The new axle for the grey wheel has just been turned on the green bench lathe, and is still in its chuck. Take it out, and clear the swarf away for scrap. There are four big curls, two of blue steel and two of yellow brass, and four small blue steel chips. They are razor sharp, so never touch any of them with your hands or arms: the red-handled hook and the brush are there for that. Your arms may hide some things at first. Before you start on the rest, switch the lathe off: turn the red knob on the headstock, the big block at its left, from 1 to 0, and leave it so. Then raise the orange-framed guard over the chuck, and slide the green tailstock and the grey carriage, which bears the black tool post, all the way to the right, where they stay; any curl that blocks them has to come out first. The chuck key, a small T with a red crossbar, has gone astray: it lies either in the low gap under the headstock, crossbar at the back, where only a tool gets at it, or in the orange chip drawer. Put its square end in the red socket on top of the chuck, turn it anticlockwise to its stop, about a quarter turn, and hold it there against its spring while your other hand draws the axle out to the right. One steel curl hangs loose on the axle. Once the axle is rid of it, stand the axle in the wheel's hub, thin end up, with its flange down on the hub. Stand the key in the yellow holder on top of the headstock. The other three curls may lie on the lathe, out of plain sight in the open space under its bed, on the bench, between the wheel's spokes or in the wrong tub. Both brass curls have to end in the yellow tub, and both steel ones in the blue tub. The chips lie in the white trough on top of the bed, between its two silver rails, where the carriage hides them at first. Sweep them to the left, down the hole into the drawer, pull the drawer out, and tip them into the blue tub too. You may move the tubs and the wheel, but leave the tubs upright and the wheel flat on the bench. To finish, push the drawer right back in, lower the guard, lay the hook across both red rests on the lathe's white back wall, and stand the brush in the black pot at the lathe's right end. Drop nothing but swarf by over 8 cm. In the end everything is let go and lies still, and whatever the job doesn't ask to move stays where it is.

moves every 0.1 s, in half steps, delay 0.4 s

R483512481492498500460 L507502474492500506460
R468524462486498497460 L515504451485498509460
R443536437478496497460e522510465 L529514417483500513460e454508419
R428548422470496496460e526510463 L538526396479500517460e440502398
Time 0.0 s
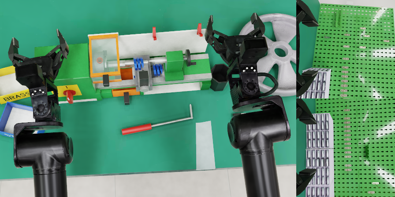C570 R556698387494493600600503506104e574718246 L431700374480485597598496520104e449721233

R421548411468492492460 L546548388483504517471
R417548407468492494460 L550560391489504511483
R419550407468494496461 L544588398492504504495e468480392
R415550407466494498474e487504485 L543596406496506500500e461474406
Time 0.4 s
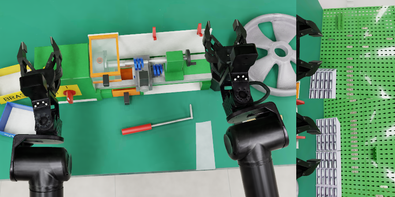C570 R548704378493507600600502507060e575720241 L434702363479494598598505521058e445722223

R421546413468494498490e488502495 L537614420490508497500
R432538424474494495500 L532624430487510489500
R447526443480496497500 L519618447481508485500
R458520458484496499500e486500501 L510614459473506482500e475486479
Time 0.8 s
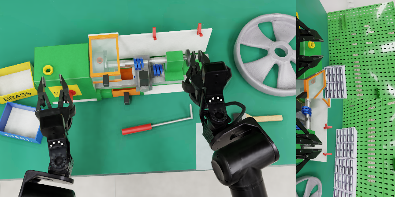C570 R532716359490532594599500510005e572722235 L443713342481498598597512519036e439720202

R479508481492498500500e510498509 L505578476477506487500e466488494
R496500498 L501554488480506493500
L500526494490502495500
L498504498
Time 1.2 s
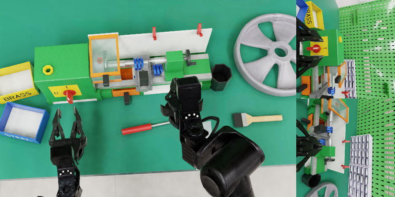C570 R520724345489549586599500513000e568722233 L448736329487510599599505512036e437716191

hold
hold
hold
hold
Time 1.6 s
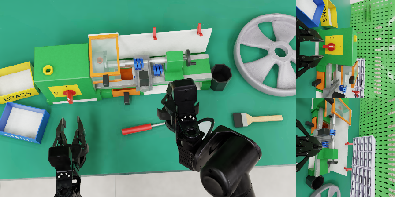C570 R519725343488551585599500514000e569722235 L448746327491521597600500509036e433715191

L490508528
L483516555
L482514573
L484512575504500500500
L490510566e490510564
L495508554e487504555
L500500532
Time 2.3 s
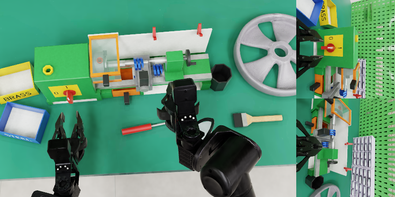C570 R519725343488551585599500514000e569722235 L446748334491521597600501509036e434717196

L501496512
hold
hold
hold
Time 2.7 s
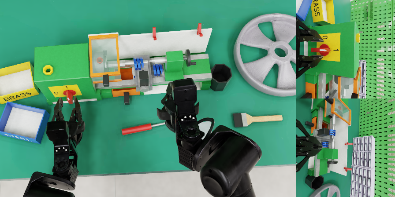C570 R519725343488551585599500514000e569722235 L444751345490520597600501510036e433719207

L502500500500500500464
L502500502500500500464
L502500502500500500477
L496498500500500500489
L496498500500500500489
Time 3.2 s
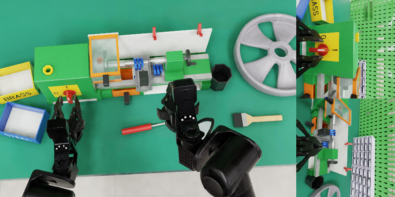C570 R519725343488551585599500514000e569722235 L444751346490520598600501510030e433719208

L496500502500500500489
hold
hold
L496500500501496486490
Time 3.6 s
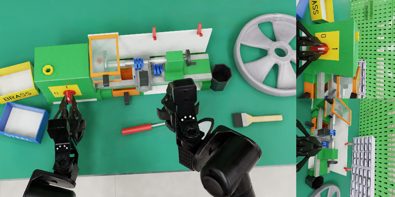C570 R519725343488551585599500514000e569722235 L445751346491520598600500509012e433719208

L496498500502494472490
L496498500505490454490
L496500500505486442490
L496500500506482430490e526506497
L496500500509480418490e522504499
L496500500509480416490
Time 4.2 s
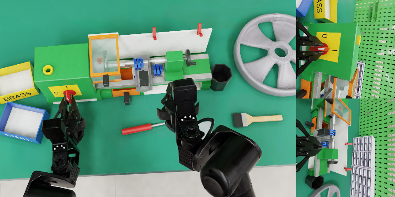C570 R519725343488551585599500514000e569722235 L445751346492521598598485511012e435720208

L496500500507480414490
L494500500507482418490
L494500498506482420490e520502499
L494500498506484432490e502500498
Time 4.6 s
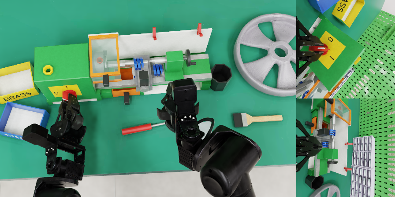C570 R519725343488551585599500514000e569722235 L445751346492520598573435520014e442721207

L496500498505488448490
L496500498504490462490
L494500498501492474490
L496502498501496486490e482498499
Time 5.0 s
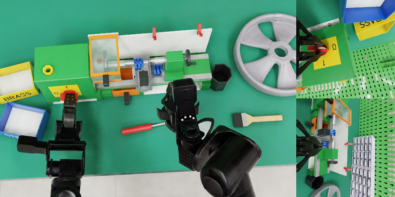C570 R519725343488551585599500514000e569722235 L444751346492521598518404522015e450723206

L496500498e476498499
L496502498
L496502498
L496500498
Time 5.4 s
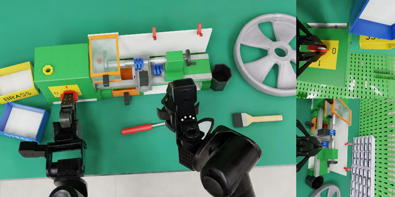C570 R519725343488551585599500514000e569722235 L444751346492520598492402520017e452723206

L496500498
L496502498
L496502498
R487510519494504500500 L496500498500498500524
R476522539488508497500 L496500498500498500524
R467520556488510497500 L500500498500500500519e470496500
R468516566488510497500 L502500500500500500506e460496504
R476522569496502500500 L511492475
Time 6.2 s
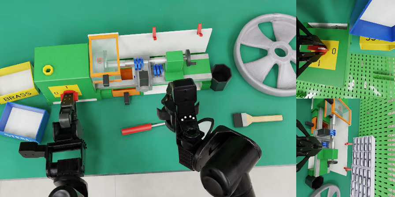C570 R519725344489552585599499513000e568721236 L444751346492520598491402520018e449722206

R490528572506496500500 L511486447
R503538558e537476546 L507496442491504514500e449480453
R503536548e533474548 L503500452486508527500e430478468
R532518536 L520488467486516543500
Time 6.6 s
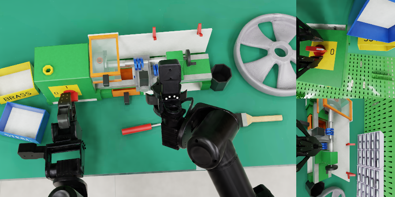C570 R513731355495559581600500507000e567717249 L444750345491520598492402519039e445722206

R549506517 L528490469481518555500
R567500512 L545476480482520567500
R576502508e568490502 L559468487484522575500
R568502506e566486502 L576460500490524578500
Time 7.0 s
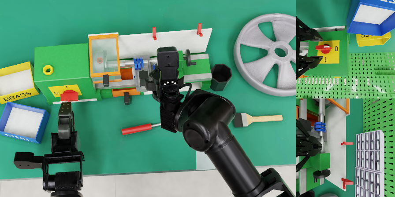C570 R513737366493557582600500508000e573713258 L445747336492524597508404525039e438719199

R564500508 L582456507494526578500
R544498506 L586460511496526574500
R538500504 L581460515500526574500
R522502501 L569470512501526562500
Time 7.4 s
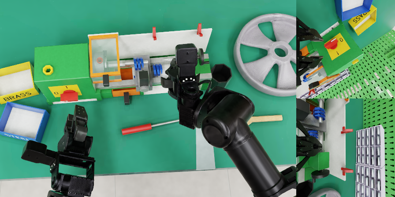C570 R525738368493558581600500509000e582711258 L453742333488533594561427533039e428716201

R510502501 L556478507503526550500
R506502500 L540488502502520536500
R506502500e512494505 L530496498501516524500e485492519
R506502500e512494505 L518498495501510510500e490494505
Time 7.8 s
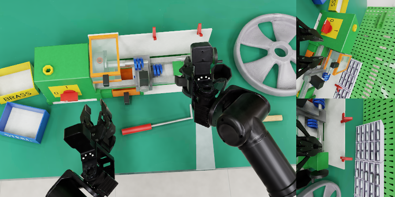C570 R533738369493557582600499509000e589710258 L468735335485528595594475522039e423715213

R506500500 L512504493500506500500
R504500500 L510506493
R504500502 L508506492
R504500502 L508506492
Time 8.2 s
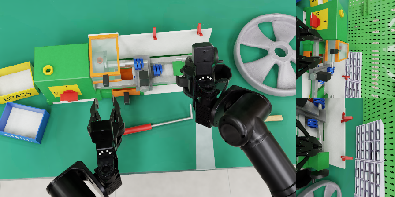C570 R533738369493557582600500509000e590709258 L473732337488523597599501512039e420714219

R504500502 L508506492
R504500500 L506504494
R504500500 L502502498
R504500502
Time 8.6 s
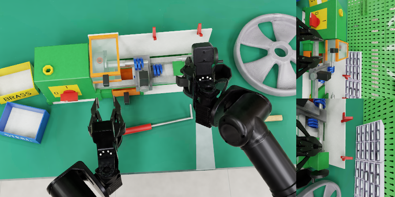C570 R533738369493557582600500509000e590709258 L474732337489523597599502511039e420714219

R504500502
R504500502
R504500502
R495488484 L500500500500500500461
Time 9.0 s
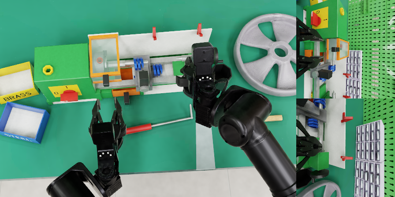C570 R533738369493557582600500509000e590709258 L475732336491523597600501509039e419713219

R488476467 L500500500500500500461
R485466449500498498500 L498504528500500500473
R489462439500496494500 L497508556500500500493
R499474454503488478500 L495492556498498500500
R502490472504482462500 L494476544
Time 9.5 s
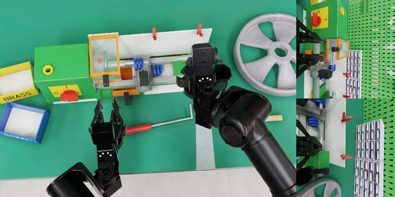C570 R533736367495557582600498508000e591709258 L475732336491523597600500509017e420713220

R517500479509474444500 L495440526496498500500
R527502481514466433500 L495416512490500499500
R545516484514460425500 L497390518492500498500
R555524487516458423500 L492384530492498498500
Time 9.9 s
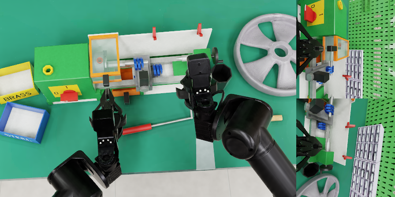C570 R534731358498557582598485512000e594709256 L475733344491525596600501509000e422714226

R567536490520458421500 L491388546492498498500
R569546490520456421500 L491392558494498498500
R567554490520456421500 L488404569492498500500e545476597
R564554494522458421500 L488412577490498499500e548466601
